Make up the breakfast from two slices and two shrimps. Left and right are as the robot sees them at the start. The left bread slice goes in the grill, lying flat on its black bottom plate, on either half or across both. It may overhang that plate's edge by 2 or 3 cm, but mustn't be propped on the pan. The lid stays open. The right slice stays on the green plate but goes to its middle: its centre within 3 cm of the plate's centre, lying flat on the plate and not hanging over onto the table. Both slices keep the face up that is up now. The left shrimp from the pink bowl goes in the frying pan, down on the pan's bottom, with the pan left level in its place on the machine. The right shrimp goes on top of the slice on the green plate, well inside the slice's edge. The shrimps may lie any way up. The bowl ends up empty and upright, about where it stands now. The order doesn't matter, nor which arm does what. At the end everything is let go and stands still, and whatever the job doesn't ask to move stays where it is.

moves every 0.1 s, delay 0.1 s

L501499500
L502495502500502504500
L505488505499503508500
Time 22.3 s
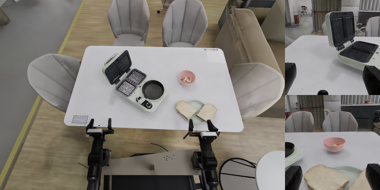C562 R579715320497502600600501503084 L434713323503506600600504497084

L509479508499505513500
L514467512501508518500
L519459517503511522500
L525454522504514525500
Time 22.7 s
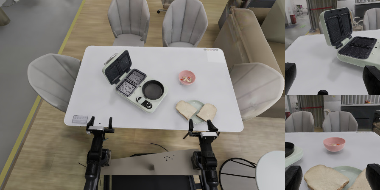C562 R579715320497502600600501503084 L436710325507510599598517491084

L531452527505516528500
L538451531507518530500
L546453536508521531500
L555456539510523532500
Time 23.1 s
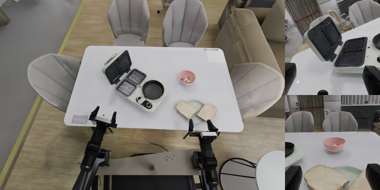C562 R579715320497502600600501503084 L446698334522513597585546475084

L565461540511526533500
L573467539513528532500
L581475536514530531500
L587482531515531529500
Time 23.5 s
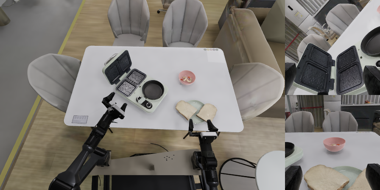C562 R579715320497502600600501503084 L467690347543519588552575459084

L591492525515532527500
L592497517516532524500
L590503509516531521500
L586507502515530518500
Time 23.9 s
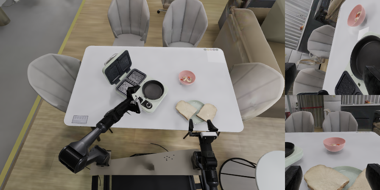C562 R579715320497502600600501503084 L498694356566528570507590458084

L579508495515528515500
L570508490514525512500
L560505488513522509500
L548500488511518506500
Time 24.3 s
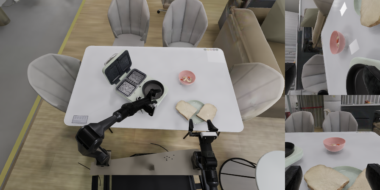C562 R579715320497502600600501503084 L524707355579537548474592472084

L535492489509513502500
L522483491507508499500
L511474495506503496500
L504469498505499495500
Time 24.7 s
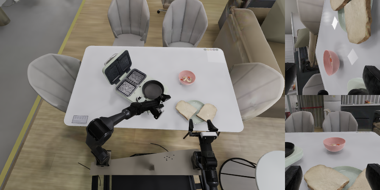C562 R579715320497502600600501503084 L535715351583542536462591482084

L501467499504498494500
L500466500504497494500
L499467500503497494500
L499467500503497494500
L499467501503497494500
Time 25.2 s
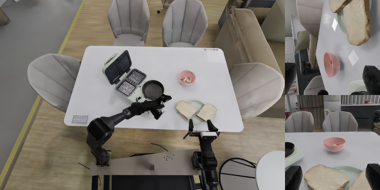C562 R579715320497502600600501503084 L536715350584542535461591484084

L499466501503497494500
L499466501503497493500
L499467501503496493500
L499467501503496493500
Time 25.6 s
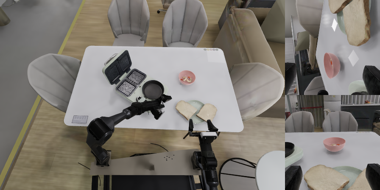C562 R579715320497502600600501503084 L536715350584542535461591484084

L499467501503496494500
L499468501503497494500
L498468501502497494500
L498468501503496494500
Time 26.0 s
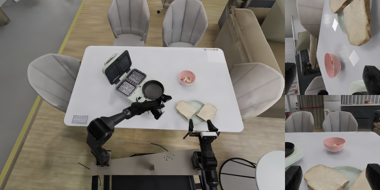C562 R579715320497502600600501503084 L537715350584542535461591484084

L500500500500500500500
hold
L499493500
L498479501502497496500
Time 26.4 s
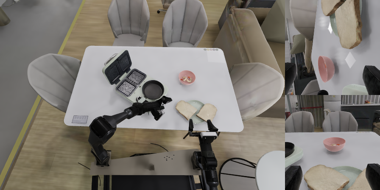C562 R579715320497502600600501503084 L537722349583546531457589483084

L498470502503497495500
L498469503503497494500
L497469503503496494500
L498469503503496494500
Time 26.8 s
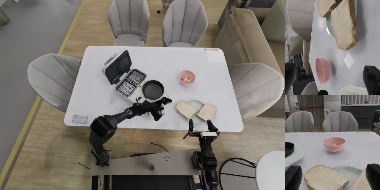C562 R579715320497502600600501503084 L537723349583547530456588484084

L498469503503496494500
L497469504503495494500
L512467508504499493500
L526465512505502491500
L523465510504501491500
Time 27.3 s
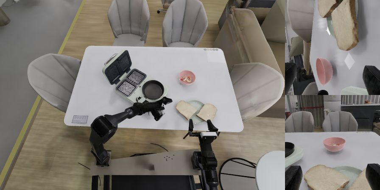C562 R579715320497502600600501503084 L539723350583547529456588485084

L525468507504502492500
L525471506504502492500
L525471507504502491500
L520472506504501492500
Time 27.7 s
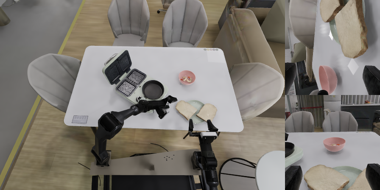C562 R579715320497502600600501503084 L547726352586545524457589488084

L515471505504500492500
L512469504504499493500
L511467503504499492500
L510464504504498492500
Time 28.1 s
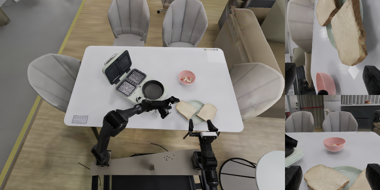C562 R579715320497502600600501503084 L552731353587545521456589489084

L509463504504498492500
L509462504504498492500
L509461504504498492500
L508459504504498492500
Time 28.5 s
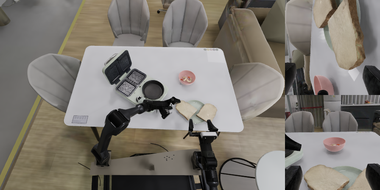C562 R579715320497502600600501503084 L554734353587545519456589490084

L506457503504497492500
L504455502504497492500
L503455502504497492500
L503455502504497492500
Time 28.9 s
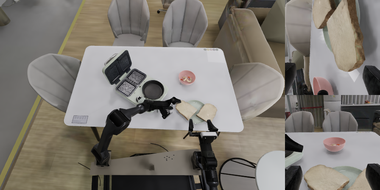C562 R579715320497502600600501503084 L554735354587545518456589490084

L503455502504497492500
L503455503504496492500
L503455503504496492500
L503458503504497493500
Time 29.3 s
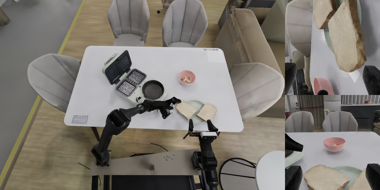C562 R579715320497502600600501503084 L555734353588544518457590490084

L502460503504497494500
L501461503504497494500
L501462502504497494500
L501463502504497494500
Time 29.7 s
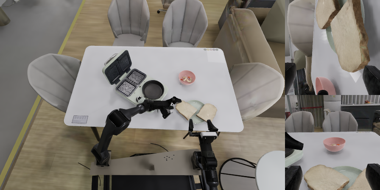C562 R579715320497502600600501503084 L555733353588544519458590490084

L501463502504497494500
L501463502504497494500
L501463502504497494500
L501463502503497494500
L501463502503497494500
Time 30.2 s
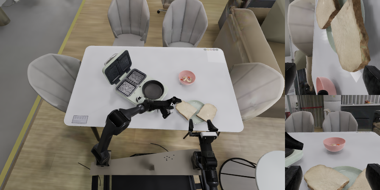C562 R579715320497502600600501503084 L555733354588543519458590491084

L501463502503497494500
L501463502503497494500
L501463502503497494500
L500500500500500500500
L500500500500500500500
L500502500
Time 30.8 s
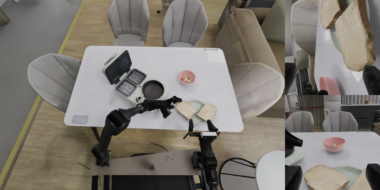C562 R579715320497502600600501503084 L555731353589542519458591491084

L500497500
L500494500
L500495500
L503506498501501497500
L506518497502501495500
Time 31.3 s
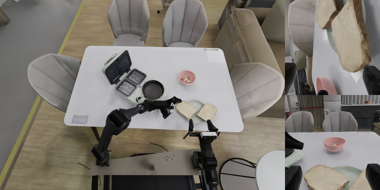C562 R579715320497502600600501503084 L555733353588543519458590491084

L508528496502501493500
L508534495502501492500
L506521496501501494500
L504506497501501495500
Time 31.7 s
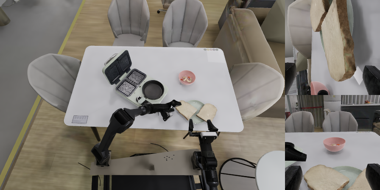C562 R579715320497502600600501503084 L557743352590539518462592492083

L509493499501501496500
L515491501501501497500
L520489503
L522488504
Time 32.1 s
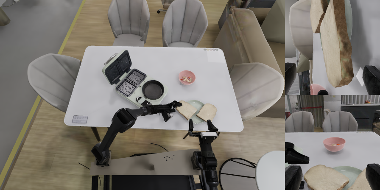C562 R579715320497502600600501503084 L560744353591536518465593493083

L522487504501500498500
L522487504
L521487504
L521486505502500498500
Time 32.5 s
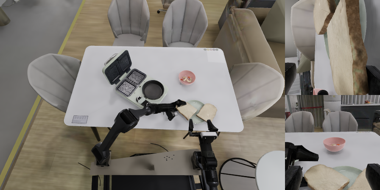C562 R579715320497502600600501503084 L567743354592535518465594493083

L514487503
L507488501
L502488499501500499495
L499487499501500499495
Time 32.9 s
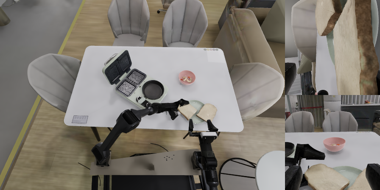C562 R579715320497502600600501503084 L571743355592535519466594494082

L498486498501500498490
L497485497501500498490
L496484497502500497490
L497481497502500497490
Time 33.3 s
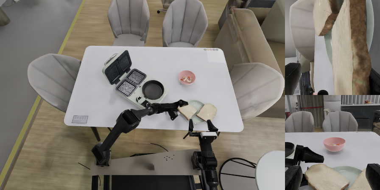C562 R579715320497502600600501503084 L570744355591536519464593493070

L497480497502501496490
L497479497502501496490
L498480498502501496490
L499481499502501496490
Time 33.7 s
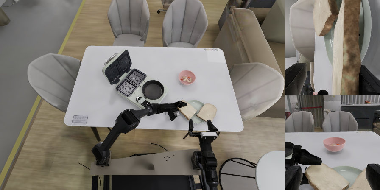C562 R579715320497502600600501503084 L569743354591536519464593493055

L499481500502500496490
L499481500502500496490
L499481500502500496490
L500481500502501496490
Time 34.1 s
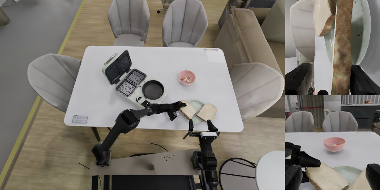C562 R579715320497502600600501503084 L569743354591536519464593493040

L500482500501501496490
L500482500501501496490
L500481500501500496490
L500482500502501496490
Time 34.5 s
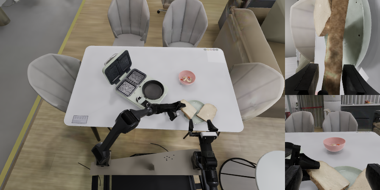C562 R579715320497502600600501503084 L569743354591536519464593493025

L500482500502501496490
L500482500502501496490
L500482500502501496492
L500482500502501496493
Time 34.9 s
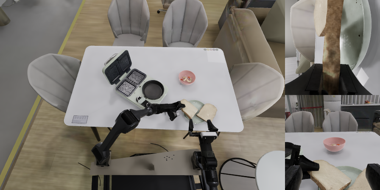C562 R579715320497502600600501503084 L569743354591536519465593493013

L500482501502500496494
L500484501502500497495
L500489501501500498495
L499493501500500499495
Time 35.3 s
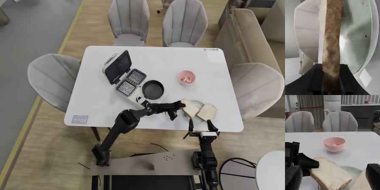C562 R579715320497502600600501503084 L569740353592534518467594495010

L498481501500499499505
L497467501
L493457502500496500500
L488454503500493500500
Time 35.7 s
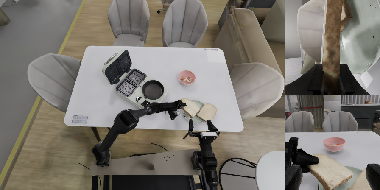C562 R579715320497502600600501503084 L569734353593533518468594495010

L481456504500487499500
L475460505499483498500
L471462505499479498500
L469461505499478497500
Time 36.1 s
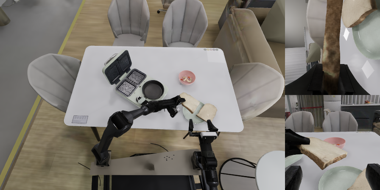C562 R579715320497502600600501503084 L563719355590531531471595492010

L479474503499484498500
L489488501499492499500
L498499499
L501504497
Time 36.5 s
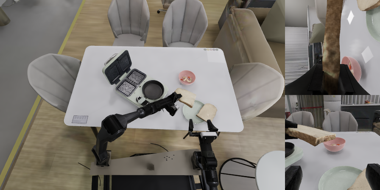C562 R579715320497502600600501503084 L556710357584528546476596486010

L502503497
L502502497
L502501497
L503501497
L502501497
L503501497
L503501497
L503501497
L503501497
L488500500501496501500
L472500504500491500500
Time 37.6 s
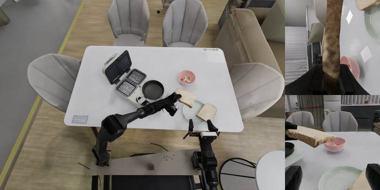C562 R579715320497502600600501503084 L556710357584529546475596485010

L463499508500488499500
L458499511499486499500
L456500512500486499500
L454501512501486499500
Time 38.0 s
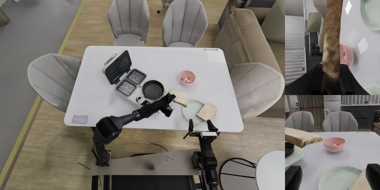C562 R579715320497502600600501503084 L545711358578531555475595480010

L465501511502489499500
L465502511502489499500
L462503511502488500500
L456505512501486500500
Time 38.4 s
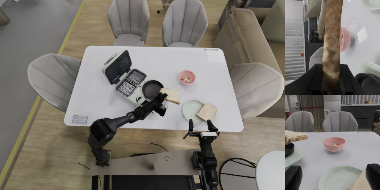C562 R579715320497502600600501503084 L533711360570531564479595477010

L465504511501488500500
L465505512501488501500
L462506512502488501500
L457509514502487502500
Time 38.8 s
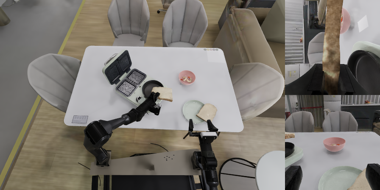C562 R579715320497502600600501503084 L521712363561531573483595473010

L465508512502489502500
L466509512501489502500
L463510512501488502500
L457511514501487503500
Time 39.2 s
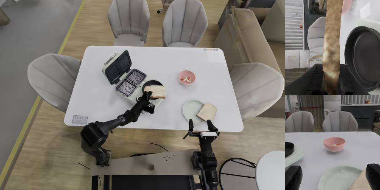C562 R579715320497502600600501503084 L509713366551531580487595471010

L465510512501490503500
L465511512501490503500
L463512513500489503500
L458514514500487503500
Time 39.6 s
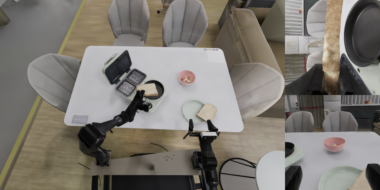C562 R579715320497502600600501503084 L497714370540532586491595470010

L466512512500490503500
L466513512500490503500
L464514513500489504500
L460515514500488504500
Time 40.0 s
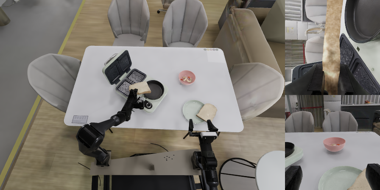C562 R579715320497502600600501503084 L485716373528532590495595468010

L467515512500490504500
L471515511499492504500
L475516510499494504500
L477517510499494504500
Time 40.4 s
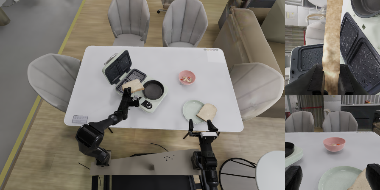C562 R579715320497502600600501503084 L474717377517531593499595468010

L481517509498495504500
L485516508498496504500
L488515507498497504500
L489514506499498504500
